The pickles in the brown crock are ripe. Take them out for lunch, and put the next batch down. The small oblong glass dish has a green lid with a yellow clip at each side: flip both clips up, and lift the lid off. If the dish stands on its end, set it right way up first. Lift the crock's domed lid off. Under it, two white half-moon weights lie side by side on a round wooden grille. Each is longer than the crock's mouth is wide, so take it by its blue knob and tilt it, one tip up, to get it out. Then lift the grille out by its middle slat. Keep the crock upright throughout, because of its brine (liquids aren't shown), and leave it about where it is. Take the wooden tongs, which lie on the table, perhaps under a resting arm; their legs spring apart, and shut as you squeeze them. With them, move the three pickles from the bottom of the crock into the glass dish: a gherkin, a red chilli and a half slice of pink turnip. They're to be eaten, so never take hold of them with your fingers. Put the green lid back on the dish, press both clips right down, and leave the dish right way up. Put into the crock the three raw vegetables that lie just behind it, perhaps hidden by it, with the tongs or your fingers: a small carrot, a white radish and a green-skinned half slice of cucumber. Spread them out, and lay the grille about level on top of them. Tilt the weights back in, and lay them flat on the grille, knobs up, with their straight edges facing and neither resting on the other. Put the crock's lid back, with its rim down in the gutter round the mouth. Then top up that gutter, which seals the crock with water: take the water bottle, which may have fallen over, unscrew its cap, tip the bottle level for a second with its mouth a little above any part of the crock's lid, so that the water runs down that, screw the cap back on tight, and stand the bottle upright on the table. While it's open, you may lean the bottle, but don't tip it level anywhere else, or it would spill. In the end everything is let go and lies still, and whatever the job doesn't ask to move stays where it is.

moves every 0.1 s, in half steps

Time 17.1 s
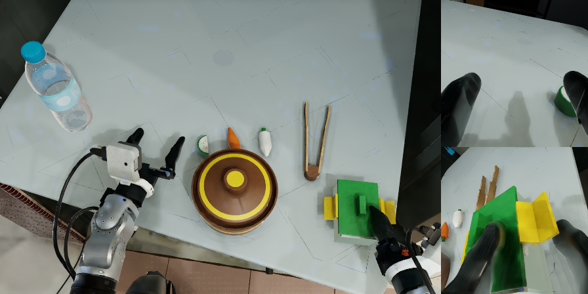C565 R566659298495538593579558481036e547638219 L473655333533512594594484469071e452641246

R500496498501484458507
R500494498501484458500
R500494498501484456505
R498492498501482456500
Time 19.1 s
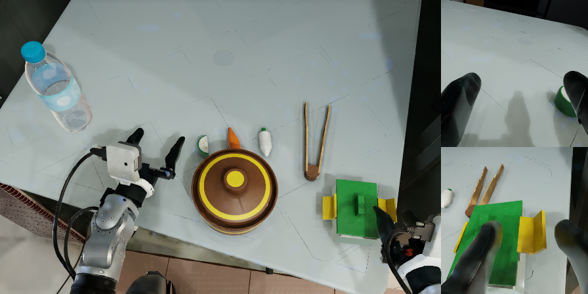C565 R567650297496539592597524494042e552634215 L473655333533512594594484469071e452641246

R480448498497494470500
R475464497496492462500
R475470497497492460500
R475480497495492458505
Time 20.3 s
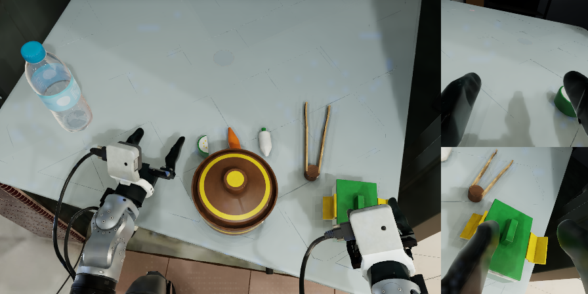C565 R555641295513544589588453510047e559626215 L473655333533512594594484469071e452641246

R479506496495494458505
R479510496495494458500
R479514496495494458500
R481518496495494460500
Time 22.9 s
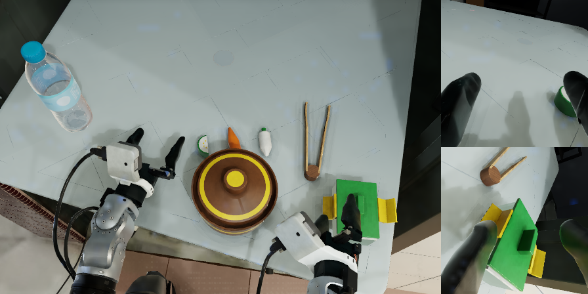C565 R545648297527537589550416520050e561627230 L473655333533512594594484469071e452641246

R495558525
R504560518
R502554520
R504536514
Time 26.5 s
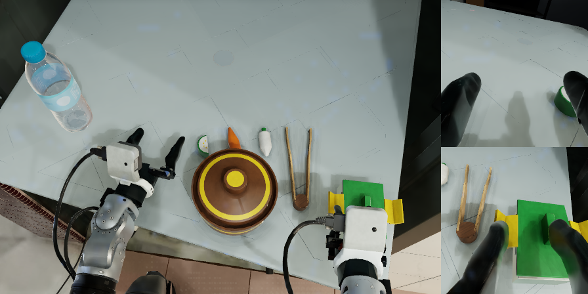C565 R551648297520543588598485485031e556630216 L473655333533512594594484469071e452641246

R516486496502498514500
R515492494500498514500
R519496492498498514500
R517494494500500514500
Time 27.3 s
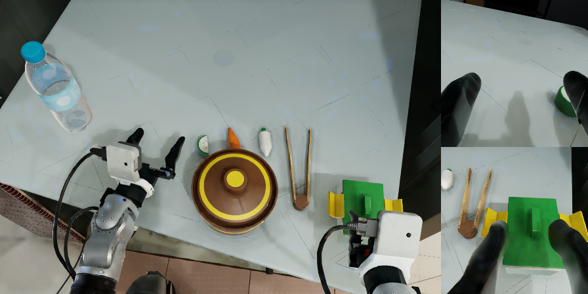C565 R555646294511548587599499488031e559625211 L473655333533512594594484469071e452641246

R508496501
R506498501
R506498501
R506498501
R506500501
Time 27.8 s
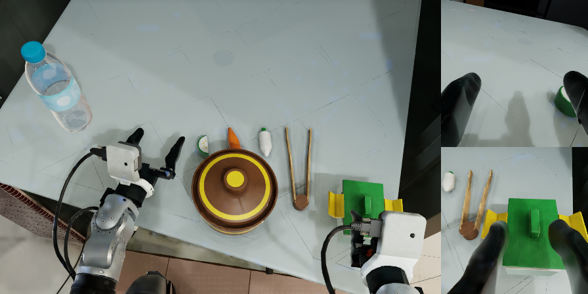C565 R556646294511547588599500488031e559625211 L473655333533512594594484469071e452641246

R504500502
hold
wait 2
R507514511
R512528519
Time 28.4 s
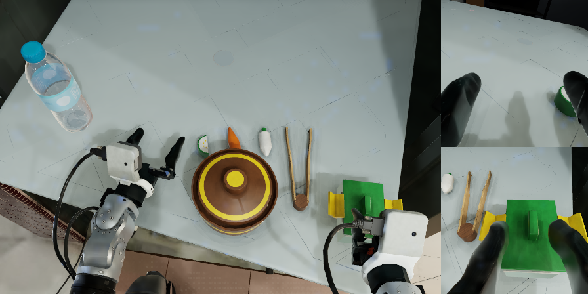C565 R556646295511547588599501487031e559625212 L473655333533512594594484469071e452641246

R514534520
R510532517
R504528516
R501524512
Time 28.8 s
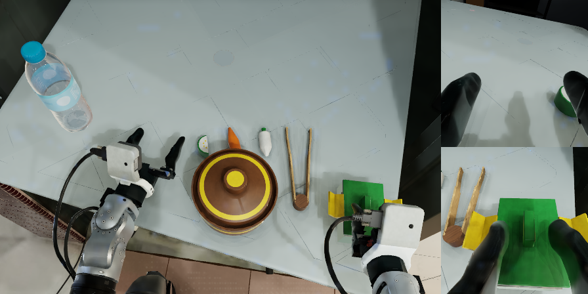C565 R558651299511547588599501487031e558627215 L473655333533512594594484469071e452641246

R499520510
R499516510
R499514510
R499514508
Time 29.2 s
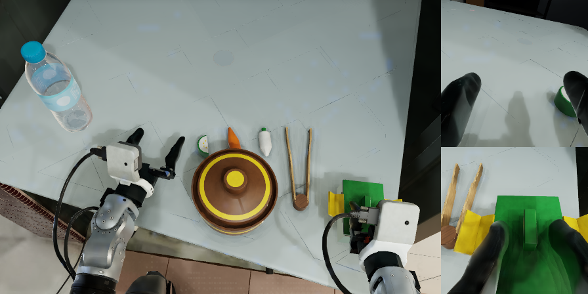C565 R558654300511547587599501487031e558629216 L473655333533512594594484469071e452641246

R499512508
R499508506500500500469
R498504504500500500469
R496502502500500500484
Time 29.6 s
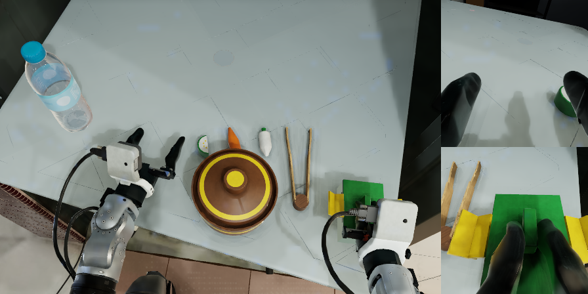C565 R559655301511547587599501487010e558629217 L473655333533512594594484469071e452641246

R496500500500500500491
R496500500500500500491
R496500500500500500491
R496502500
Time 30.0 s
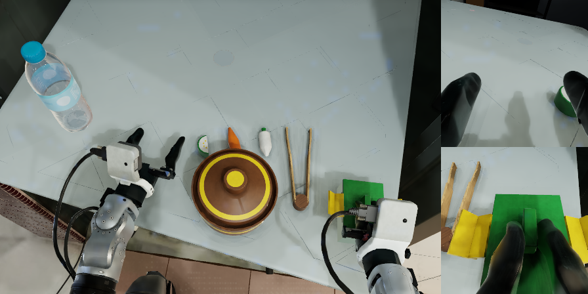C565 R559655301512547587599501486010e557629217 L473655333533512594594484469071e452641246

hold
hold
hold
hold
R498488498 L493490473497510506500
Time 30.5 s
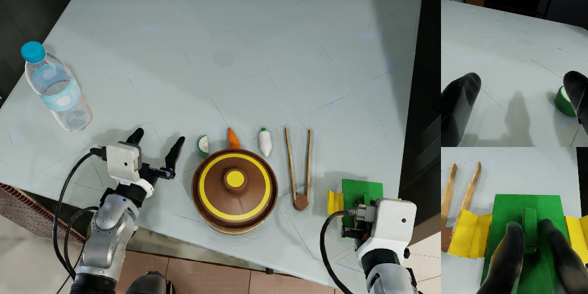C565 R558655301512547587599501487010e557629217 L473655333534513593594484468071e451641245

R498474498500502500491 L486482445493520513500
R500466500 L487474437491524513500
R491468495502510500491 L494466434491528513493
R480476486502516500491 L494466430490530515493
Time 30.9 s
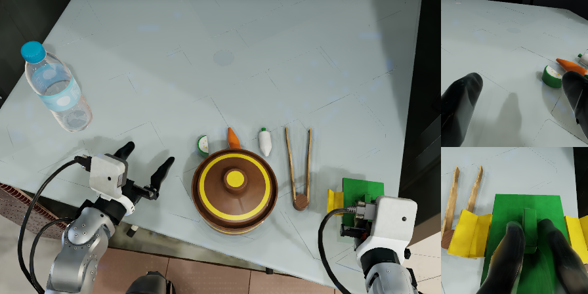C565 R557652300514548586599500483010e557629217 L470651322545521587589491456067e444641238

R476482487502516500491 L495472442491526513500
R463488478502516500491 L504470443491528513500
R448494468502518500491 L505468439490530515500
R431496462502518500491 L511466440486532520494
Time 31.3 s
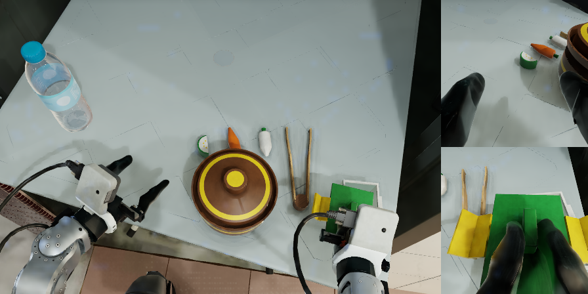C565 R549650296523548585596501473010e552634216 L471645311558531576580498440063e435638235

R429496458502516498491 L518466448486532518494
R448498470500510496491 L514478464489522513500
R450506468500512496491 L521478469490524515500
R444514466500516498491 L529474471488528517500
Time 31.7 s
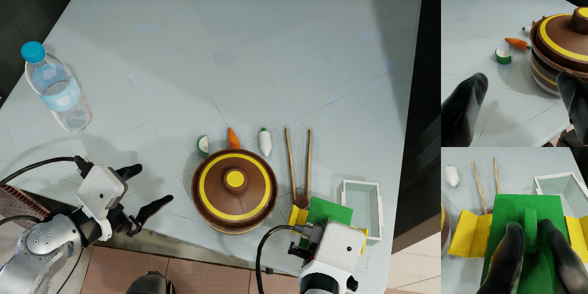C565 R541651291531548582594500465010e546638215 L474641305566539564570501428059e430636238

R446536470502518500491 L543470473484534522500
R461554478502520498491e460510480 L551474474481534524500
R481562488502514498491 L559480485481532524500
R487554495502506500491 L553488492480526522500
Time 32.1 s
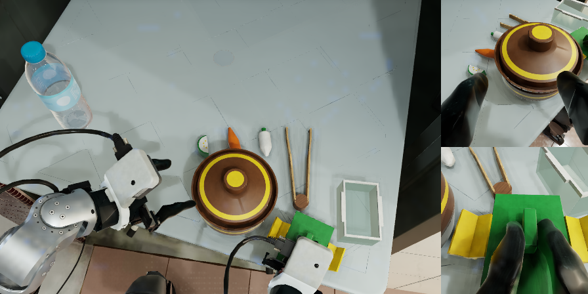C565 R534660287541547578589499454010e538640211 L487632302573553544548506413059e431629258

R492542499 L542496499482518518500
R492526499 L534500502485512514500
R492514499 L529498507487510510500
R492506497 L525496509491508507500e512468535
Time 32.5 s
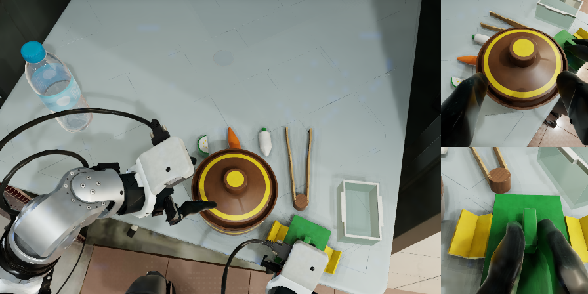C565 R534664287541547578589499454010e537640211 L494631302572562532538504407059e437623269

R492504497 L519496510493506507500e507470527
R492504497 L515496506492504503500
R492504499 L513492511494502503500
R492504497 L511490511
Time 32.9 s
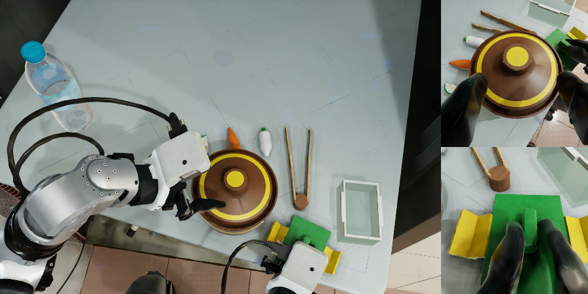C565 R534665287541547578589499454010e537640210 L498630302571565526533502406059e438619273

R492502497 L511490511498502502500
R492502499 L511492511496502502500e500476514
R492502499 L507492511
R492502499500500502517 L503492510
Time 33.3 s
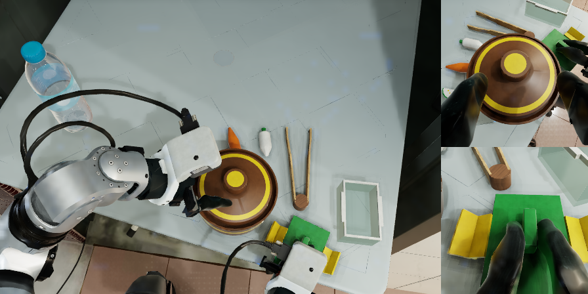C565 R534665287541547578589499454011e537640210 L500630302570568523530501405059e439616275

R494500499500500500517 L499492508
R498500498500500500513 L499490510
L497488512
L497488512
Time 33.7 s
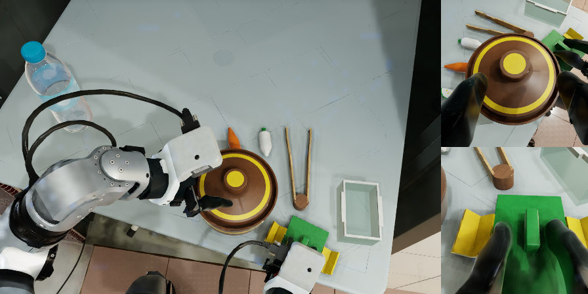C565 R533665287541547578589500454025e537640210 L500630302570568523530501405059e439616275

L499490508
L499494506
L498496504
hold
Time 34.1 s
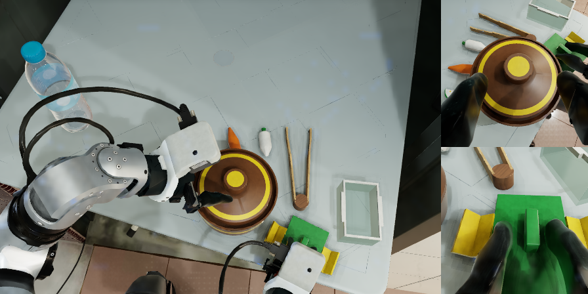C565 R533665286541547578589500454025e537640210 L500629303571567524532501405059e439616275

hold
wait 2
L511520505
L521536508
L525542509
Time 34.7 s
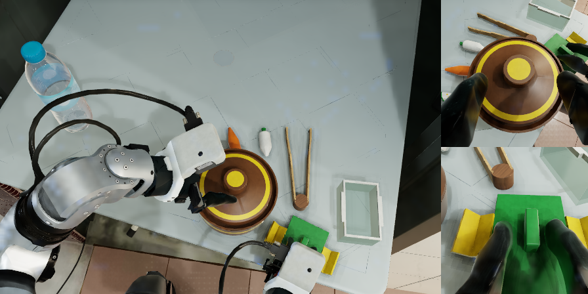C565 R533665286541547578589500454025e537640210 L502632304571567524531500405059e440617275

L521538508
L517532508
L515528506
L512524503
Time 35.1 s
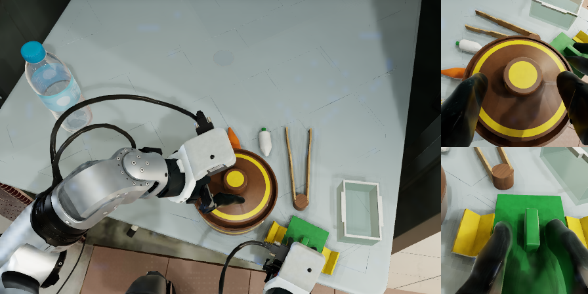C565 R533665286541547578589500454025e537640210 L505637305571567524532501405059e441619274

L510522501e496500498
L510520501e496500498
L510514497
L512510499
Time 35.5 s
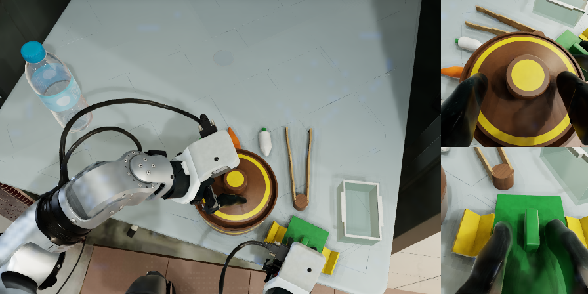C565 R533665286541547578589500454025e537640210 L506640306570567525532501405059e441619274

L512510499
L510506499502502498460
L506504499502502500460
L504502498502502500460
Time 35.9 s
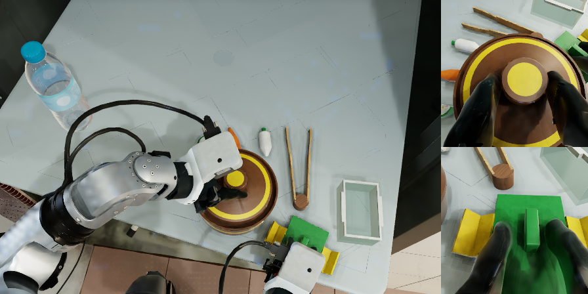C565 R533665286541547578589500454025e537640210 L507641306571567524532501405036e441619274

L502502498502500500465
L502502498502500500465
L502502498502500500465
hold
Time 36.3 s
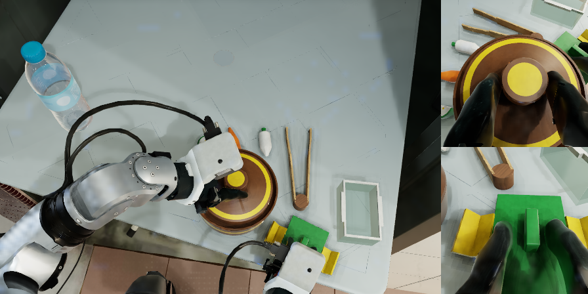C565 R533665286541547578589500454025e537640210 L507640306571566524531501405036e441619274

hold
hold
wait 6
R502472500 L500494498
R506442497 L500484498
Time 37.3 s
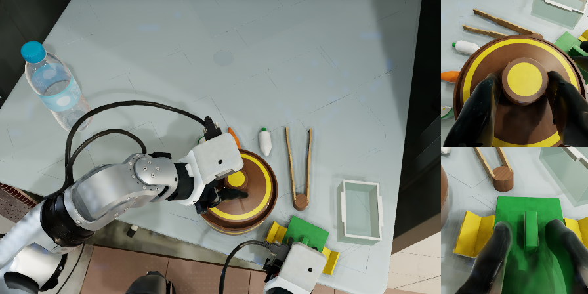C565 R533663286541547578589500454025e538640210 L507640306571566525532502405036e441619274

R532438496 L500472498
R556452494 L502460500
R564468493 L504458500
R566468494 L490450515500492496490
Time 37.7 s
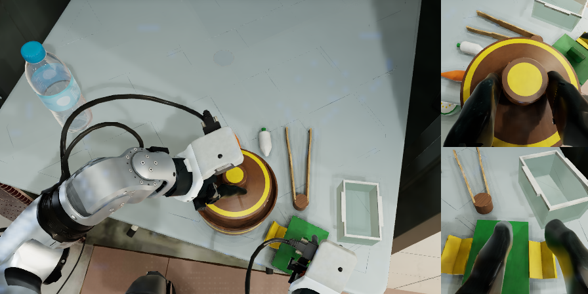C565 R542655285541547578589499454025e543637209 L506636306569567526533502406036e442617276

R572468494 L476442533500482496490
R570470494 L472440539502478496490
R572470496 L463454547500474498490e489466511
R576466495e544448483 L460464553500472496490e483468508
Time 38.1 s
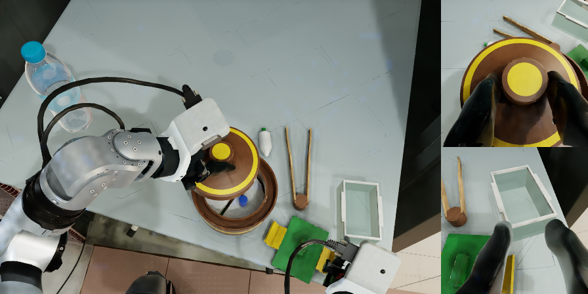C565 R552651284541548578589499454025e549632206 L501629312565567534544503410036e443614278

R576468495e542448483 L462470551500472496490
R578466495 L466476550501472494490
R582464495504504502500 L458478557504470496490
R582464495 L460482553502472496490e486480502
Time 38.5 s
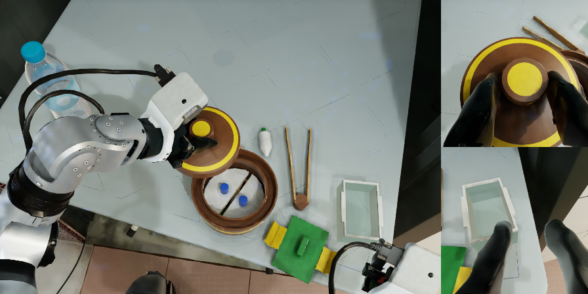C565 R565646282539549578589499455025e556622202 L493628322557568546562501421036e441612278

R556474500504506498500 L456498559504470498490e482484498
R532482502506506497500 L460512557504470496490
R518490502 L469520550504474496490
R516492500 L469534546504478496490
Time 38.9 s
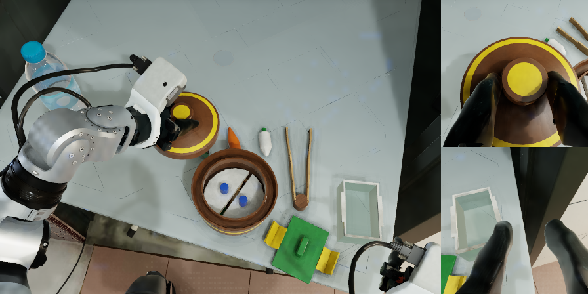C565 R569644282539548578589501455025e557620201 L485632331548568556575501434036e438612277

R516492500 L475548541506482497490
R516492498 L478558539506482497490
R512496499 L487534530506488497490
R506498499 L487534528506490497490
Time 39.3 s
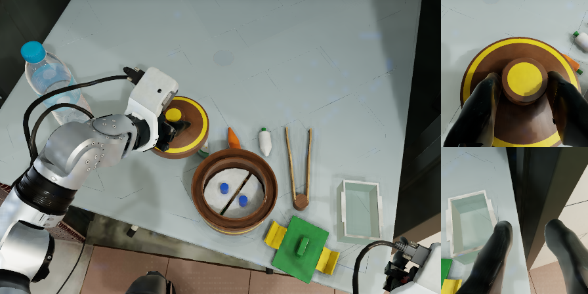C565 R570644282541547578588500453025e557620201 L481642335542568560581502441036e438616275

Re506490501 L487540528506490497490
Re506490501 L487548528506490497490
L489538525506492497490
L494528521506496497490
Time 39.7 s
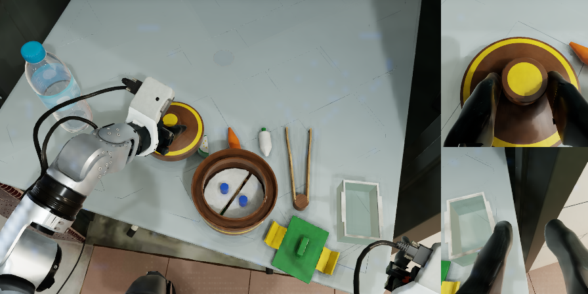C565 R571643282542546578588500453025e558619201 L478653339538568563585502447036e440619273

L500520514
L501514510
L501512508
L500516504502500500490
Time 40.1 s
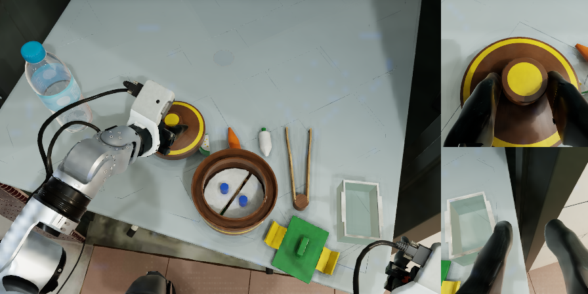C565 R571643282542546578588500453025e558619201 L479655341540564565585501447036e441620273

L496522500
L494526497
L491530495495498507490
L489534491493498507490
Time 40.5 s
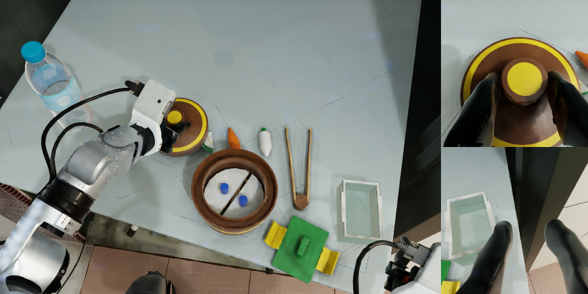C565 R571643282542546578588500453025e558619201 L480655342542561567585501447036e441621273

L487532489493498507514
L489528489493498507513
L489528489491498507511
L499514490492502503500
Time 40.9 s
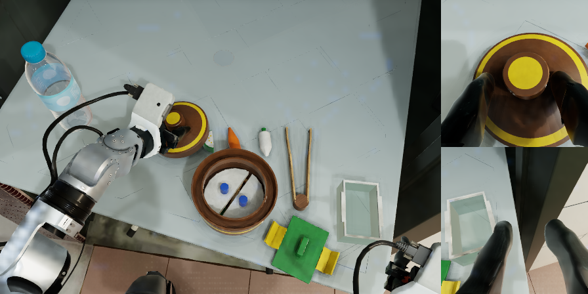C565 R571643282542546578588500453025e558619201 L478658342539563567586503448048e442621273

L499514490492502503500
L499514490494502503500
L499514490494502503500
L499512490494502503500
L499514490494502503500
L499514490494502503500
L499514490494502503500
L499514490494502503500
L499514490494502503500
L499514490494502503500
L503510494489500493500
L506508497486500483500
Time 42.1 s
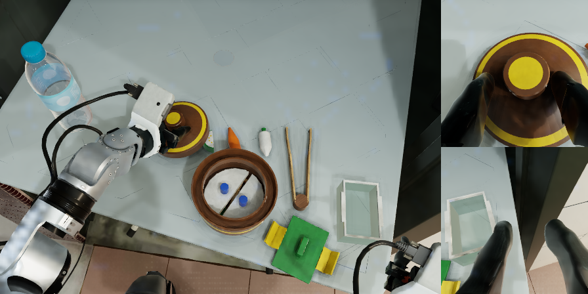C565 R571643282542547578588500453025e558619201 L478658342540563566586500448048e442621273

L508504501481498476500
L511500505483498474500
L508498503488500483460
L506496501495500491460
